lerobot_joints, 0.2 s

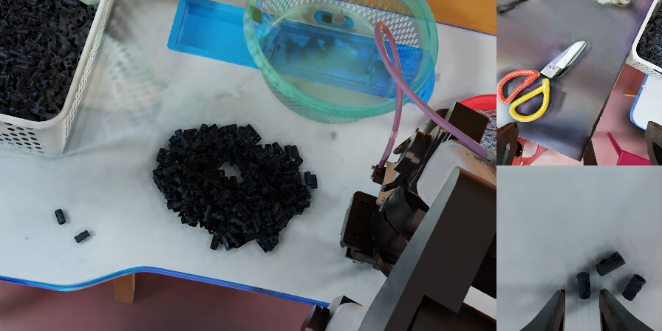R joints -43 77 28 -42 0 -10, 120 -339 17, -1 1 -100, -54 -84 -1, 23. L joints 13 74 91 -79 6 11, 276 277 321, 49 0 -87, 1 -100 1, 90. Camera -40 -31 759, 36 -24 -90, -26 -95 15
{"right_j1.pos": -42.6, "right_j2.pos": 77.2, "right_j3.pos": 27.8, "right_j4.pos": -41.8, "right_j5.pos": -0.1, "right_j6.pos": -10.2, "right_grip.pos": 26, "left_j1.pos": 12.8, "left_j2.pos": 74.0, "left_j3.pos": 91.4, "left_j4.pos": -78.6, "left_j5.pos": 6.1, "left_j6.pos": 10.6, "left_grip.pos": 100}

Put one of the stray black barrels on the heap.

{"right_j1.pos": -42.6, "right_j2.pos": 77.9, "right_j3.pos": 27.5, "right_j4.pos": -40.1, "right_j5.pos": -0.1, "right_j6.pos": -10.1, "right_grip.pos": 26, "left_j1.pos": 12.8, "left_j2.pos": 74.0, "left_j3.pos": 91.4, "left_j4.pos": -78.6, "left_j5.pos": 6.1, "left_j6.pos": 10.6, "left_grip.pos": 100}
